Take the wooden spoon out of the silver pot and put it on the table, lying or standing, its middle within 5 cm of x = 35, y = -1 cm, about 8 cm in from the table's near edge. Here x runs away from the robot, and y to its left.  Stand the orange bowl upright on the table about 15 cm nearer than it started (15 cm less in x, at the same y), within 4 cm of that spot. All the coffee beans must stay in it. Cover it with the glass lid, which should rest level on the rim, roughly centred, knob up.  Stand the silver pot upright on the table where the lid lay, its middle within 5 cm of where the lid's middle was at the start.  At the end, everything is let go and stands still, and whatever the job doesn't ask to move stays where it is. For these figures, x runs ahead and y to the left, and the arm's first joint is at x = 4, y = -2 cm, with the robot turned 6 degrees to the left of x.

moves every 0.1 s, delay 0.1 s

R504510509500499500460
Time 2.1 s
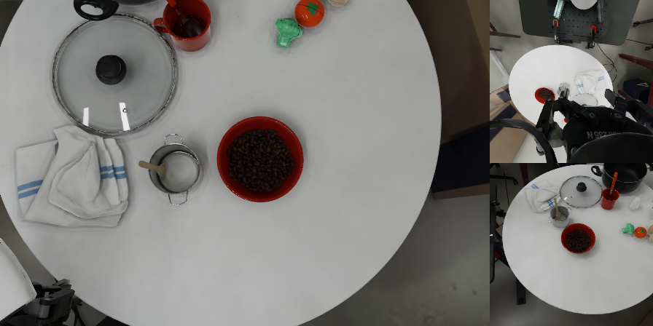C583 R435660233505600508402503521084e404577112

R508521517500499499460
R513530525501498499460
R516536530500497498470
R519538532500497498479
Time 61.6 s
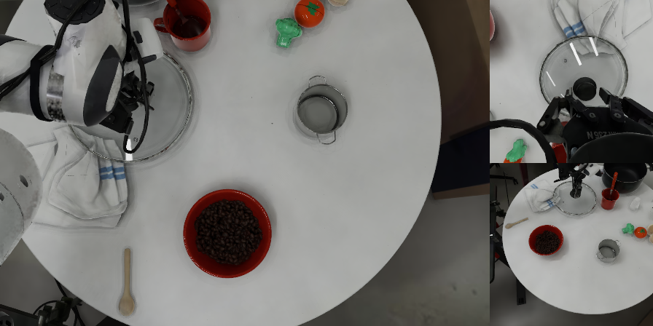C583 R446733310495600491408499540064e430602218

hold
hold
R500501501501501498460
R500501501501501498460
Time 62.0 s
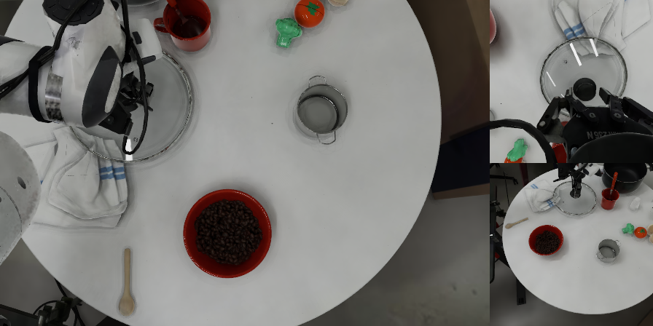C583 R446733310495600492408499540063e430601217

R499500501501501499460
R499499500500501499460
R500499500500501500460
R500499500500501500460
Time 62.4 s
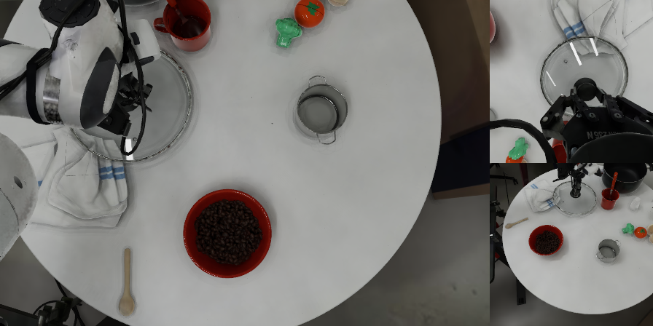C583 R445733310497600492409500541046e430601217

R500492499500500500460
R500485498
R500479497
R500473496
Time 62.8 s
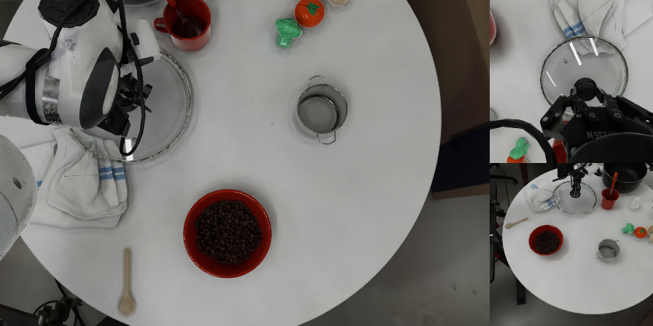C583 R445732310497600492409500541046e430601217

R502464489
R503457482
R509457472500500500490
R515460465
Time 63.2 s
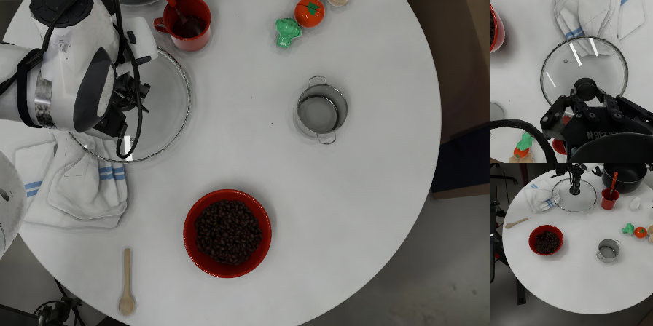C583 R446726308497600494409500541046e429596213

R522467459
R527474458500498500490
R529479458501498500490
R530482461503497500490
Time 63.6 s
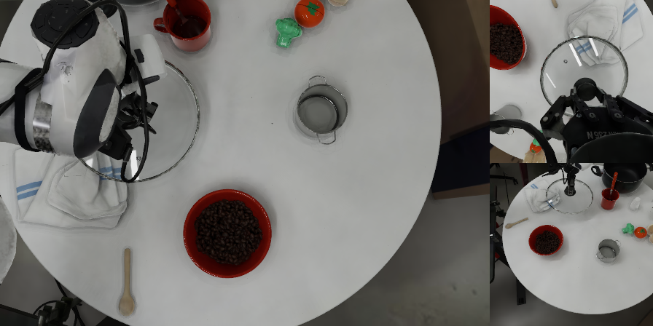C583 R452718298498600493410501543046e429587205

R530484462503497500490
R530485463503497500490
R530486464503497500490
R530488465504497500490
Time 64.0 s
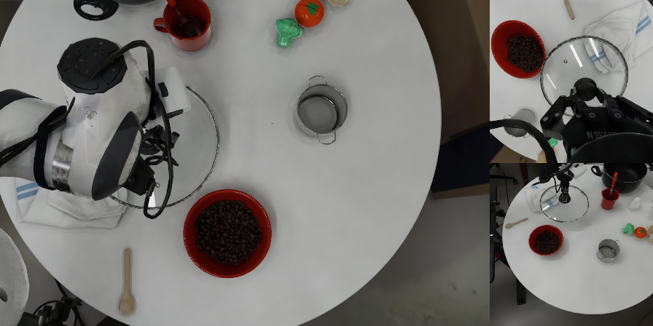C583 R461716285499600494410502544046e431582198

R530489466504497500490
R530489466504497500490
R530489466504496500490
R530489467504496500490
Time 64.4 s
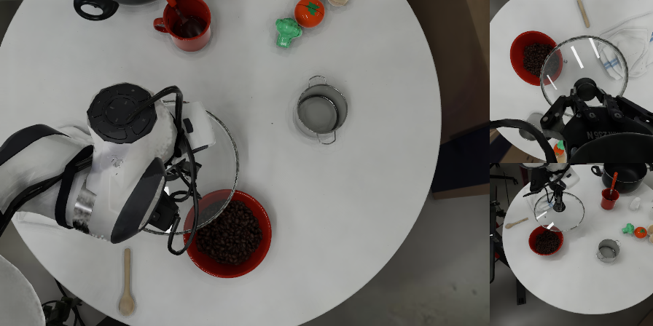C583 R469716274500600496410501544046e432578191

R530489467504497500490
R530489468504497500490
R531489468503497500490
R531490469503497500490
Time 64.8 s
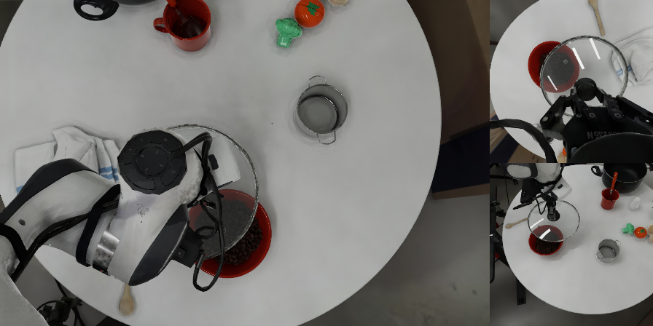C583 R478716262500600497410501543046e434575185

R529491472503497500490
R527492476503497500490
R523493481503497500490
R516492491503498500490
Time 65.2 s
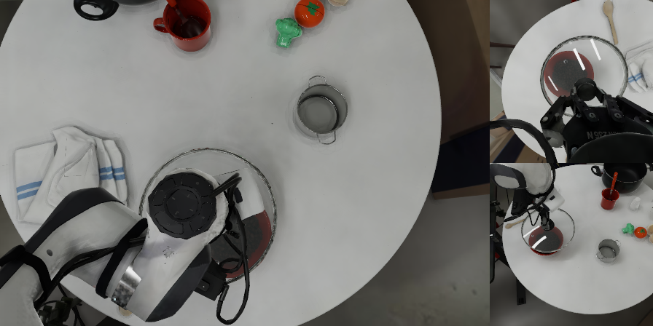C583 R486717252500600497410502543046e435574181

R514492494503498500490
R513492497503498500490
R513493497503497500490
R514493497503497500490
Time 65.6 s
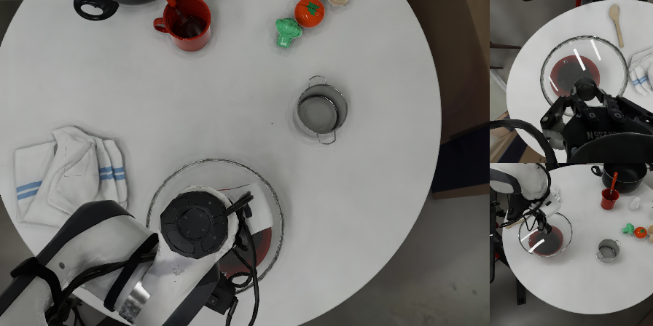C583 R488717247501600498410502543046e435574180

R513493497503498500490
R513492498503498501490
R513492498503498501490
R512492499503498501490
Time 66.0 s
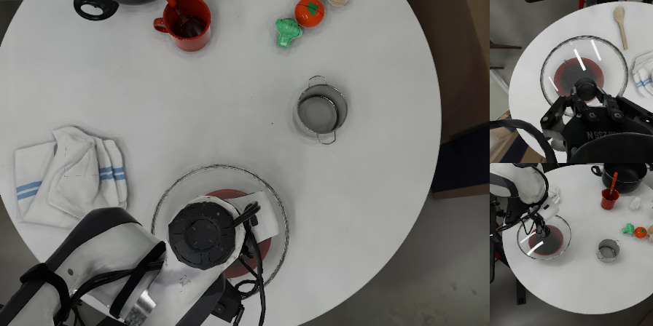C583 R490718245501600498410502543045e436574179

R510491501503498500490
R508491504503498500490
R507491505503498500490
R506491506503498500490
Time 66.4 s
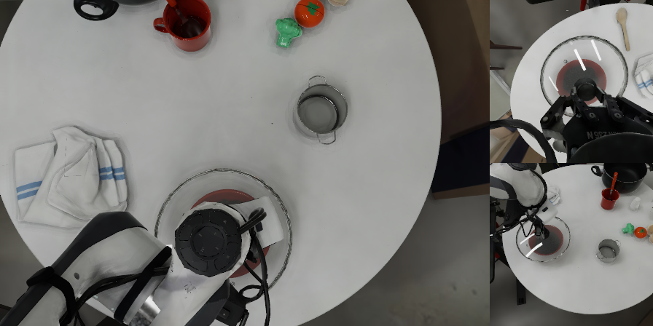C583 R492718243501600498410502543045e436573179

R507490506503498500490
R507490506503498500490
R506491505
R504494505
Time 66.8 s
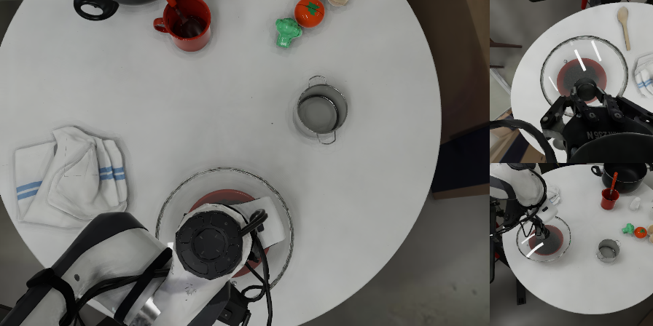C583 R492717244501600499409501542045e436573178

R502497504
R500500504
R499501503
R499502502
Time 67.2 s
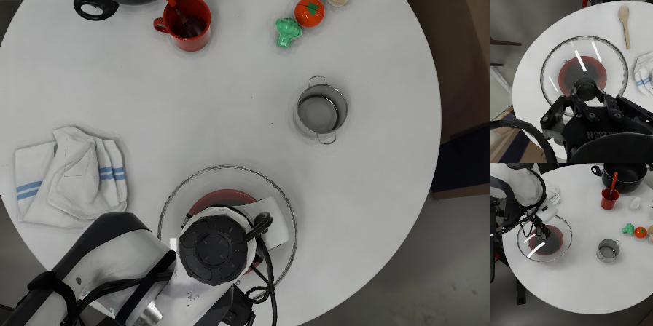C583 R493715244501600501409501541045e436573177

R500502501
R500502500
R501502500
R500502500
R500505500
R499508500
R499511499
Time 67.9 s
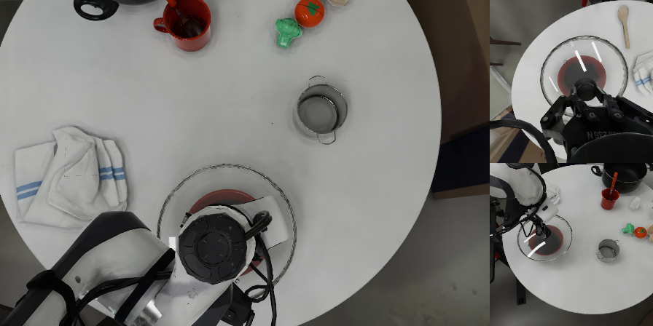C583 R493716245501600501409501541045e436573177

R499512500
R500511501
R502511502
R503511503
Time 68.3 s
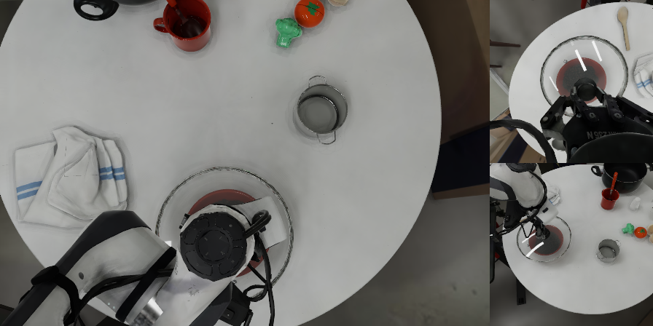C583 R492718244500600499409500541045e437574179

R503512503
R503513502
R503512502
R503509502
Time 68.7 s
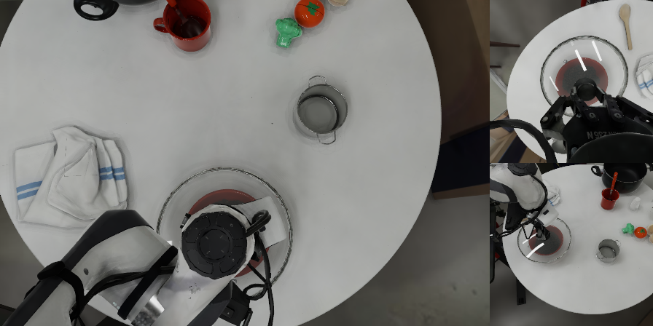C583 R492721244500600499409500541046e438575180

R502507501
R502507501
R502507501
R501507500
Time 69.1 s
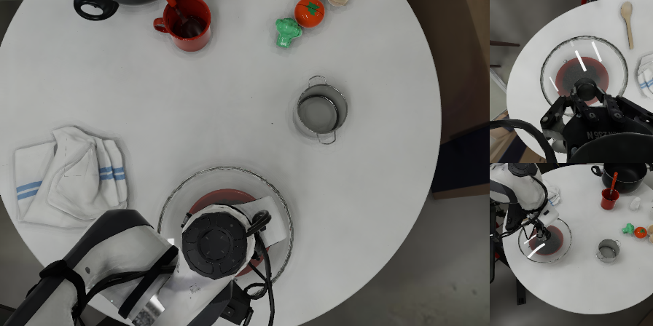C583 R493721244500600500409500541046e438575181

R500506499
R500506499
R500506499
R500506499
R500506499499500500515
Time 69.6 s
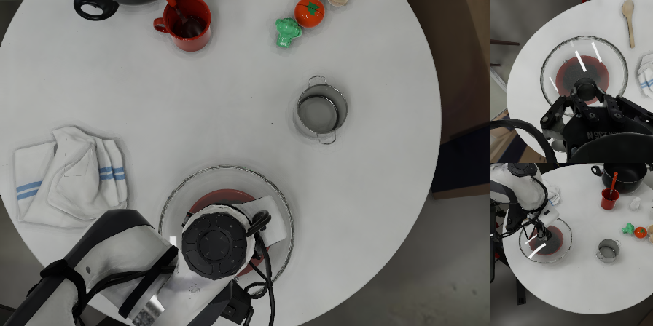C583 R493721245501600501409500541046e438575181

R500506499499500500515
R500506499499500500515
R499505498499500500509
R500486500
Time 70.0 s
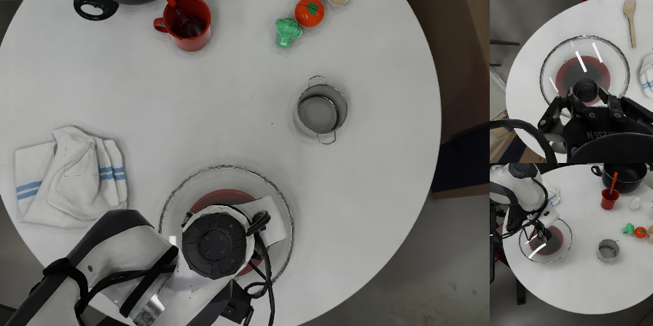C583 R493723244501600500409501541060e439575182

R501468502
R505459511
R508456517
R512467524
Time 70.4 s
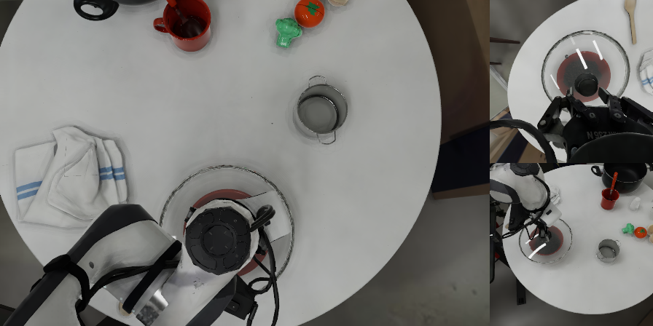C583 R495719248502600502409501541061e439575182

R514480530
R515493534497500501500
R517503538496501501500
R519508540496501501500
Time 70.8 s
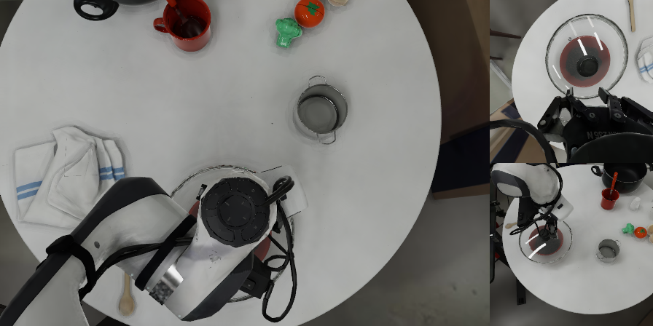C583 R501713257502600503408501540061e439576183

R520509542496502501500
R520508543496502501500
R520507544497502501500
R521505544497502501500
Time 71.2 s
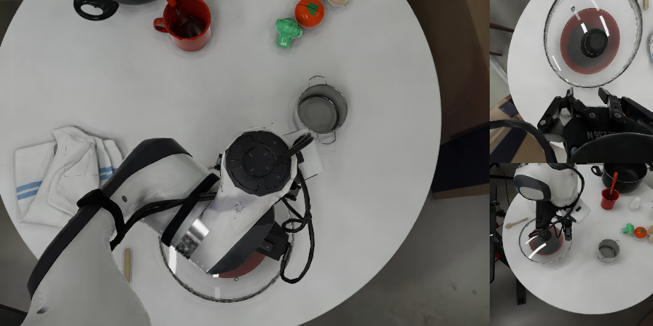C583 R508716269503600502408502540061e445583193

R521504544497502501500
R521504544497502501500
R522503544497502501500
R522503545497502501500
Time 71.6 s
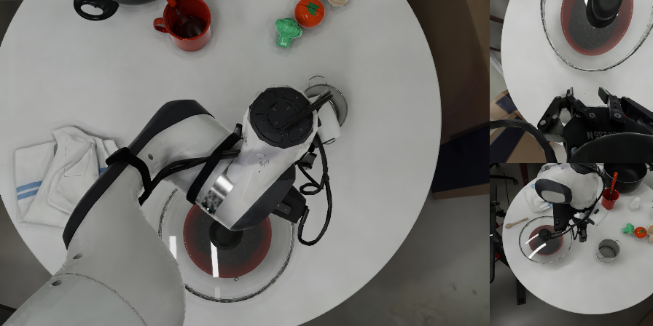C583 R515720281503600502408503539061e449592201

R522503545497502500500
R516500533497502500500
R515500530497502500500
R514498528497502501500
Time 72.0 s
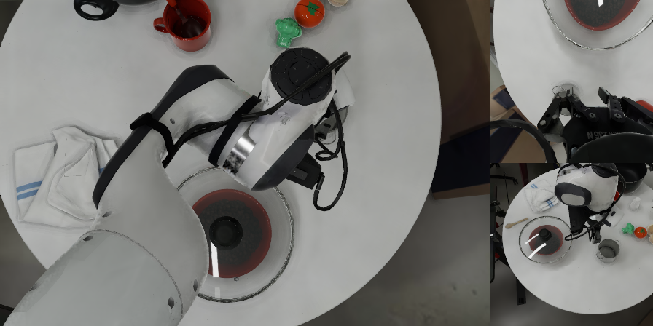C583 R521723292504600501408503539061e453602208

R513496527497502501500
R510494520497502501500
R509494518498503501500
R508493515498503501500
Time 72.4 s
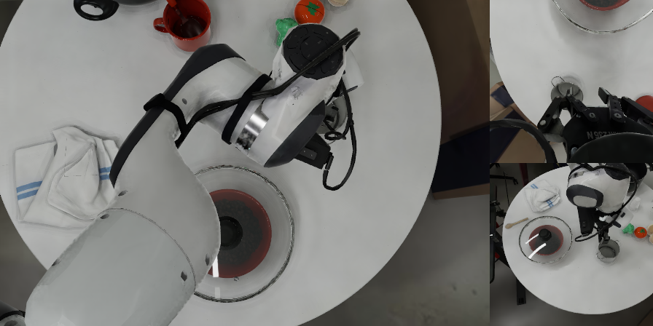C583 R525724299504600500408504539061e456610212

R507492514498503501500
R506491512498502501500
R505491511498502501500
R504491511498502501500
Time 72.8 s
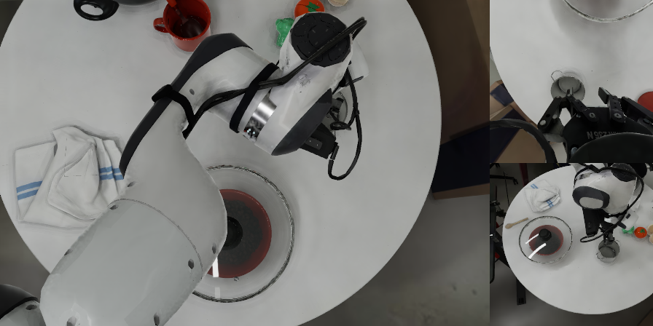C583 R527726303504600500408504539061e457615214

R504491510498502501500
R503490510498502501500
R502490507498502501500
R501489505498502501500
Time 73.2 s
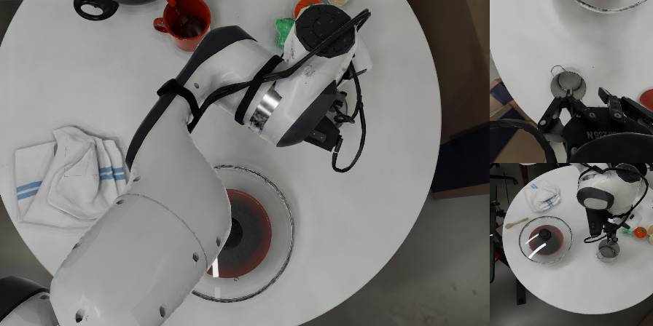C583 R529726306504600500408504539060e458619215

R499488502498503501500
R498488501498503501500
R498487500498502501500
R497487500498502501500
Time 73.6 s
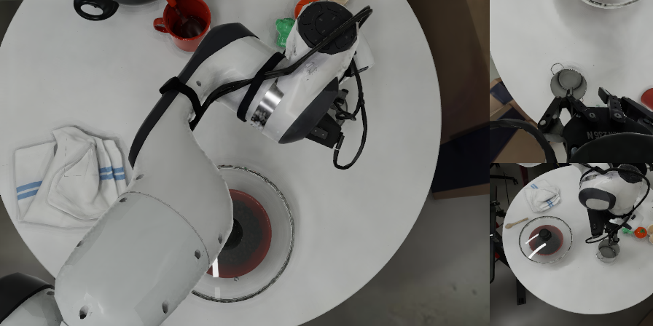C583 R529726307504600500408504539060e458620216

R498489500
R498492499
R498496498
R499498498
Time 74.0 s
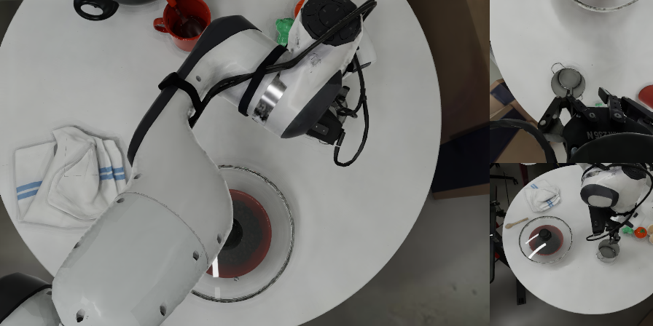C583 R529724307503600499409503541060e458620216

R499499498
R499499498
R499499498
R499499498
R499499498
R499499498
R499499498
R499499498
R499499498
R500499498
hold
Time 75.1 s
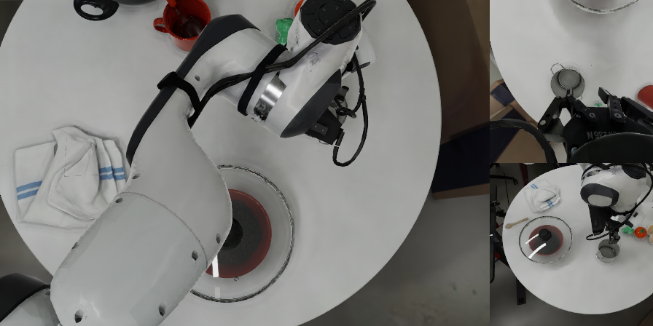C583 R528723307503600499409503541060e458620216

hold
hold
hold
R502504500500500499474
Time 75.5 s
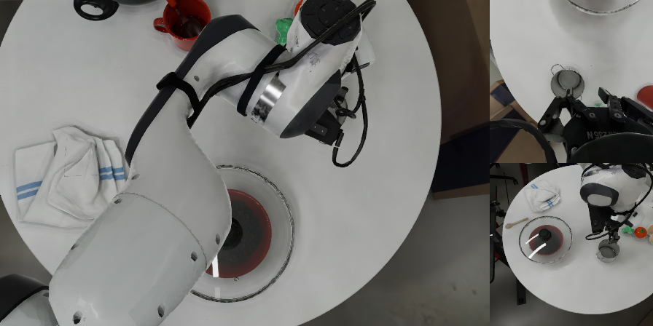C583 R528723306503600499409503541060e458619215

R501507500500500499474
R501509501500500499477
R502511502500500499486
R502512503501500499495
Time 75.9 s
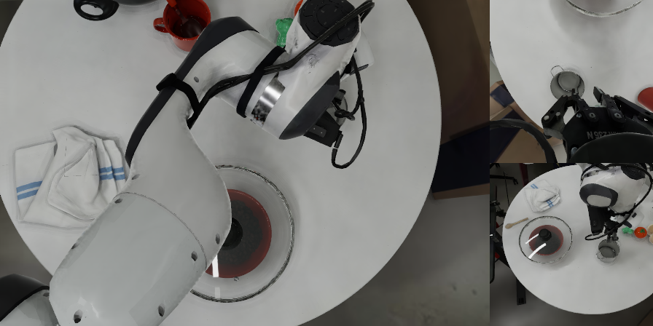C583 R528724305502600498409503541037e458619215

R503513504
R504515505
R505515506
R505516507
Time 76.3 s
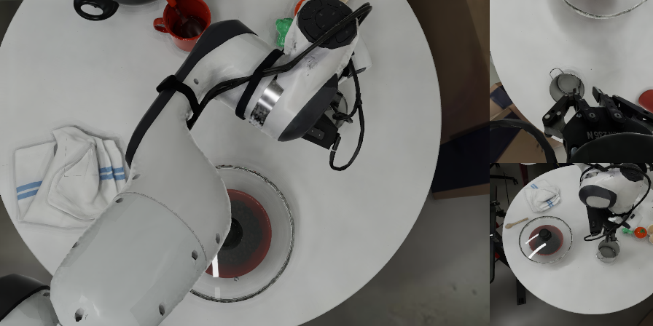C583 R527726304502600497409503541034e458620216

R505517508
R506518508
R506518508
R506518508
